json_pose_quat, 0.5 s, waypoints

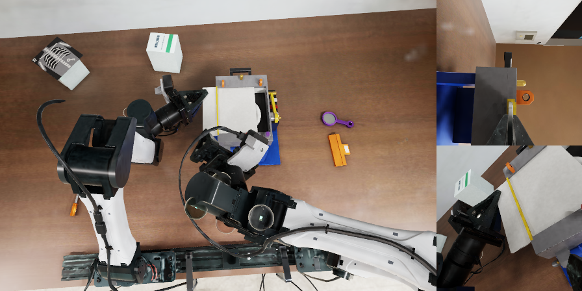R 260 18 204, 88 10 -47, -27 -72 -65, 93. L 436 53 117, 52 -85 -1, 1 0 100, 3. Camera 61 30 791, 31 -1 -95, -7 -100 -1
{"right": {"position": [0.260, 0.018, 0.204], "rotation": [0.232, -0.805, 0.297, -0.459], "gripper": 0.093}, "left": {"position": [0.436, 0.053, 0.117], "rotation": [0.678, 0.683, 0.195, 0.189], "gripper": 0.003}}

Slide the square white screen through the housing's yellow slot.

{"left": {"position": [0.434, 0.046, 0.117], "rotation": [0.680, 0.681, 0.193, 0.191], "gripper": 0.000}}
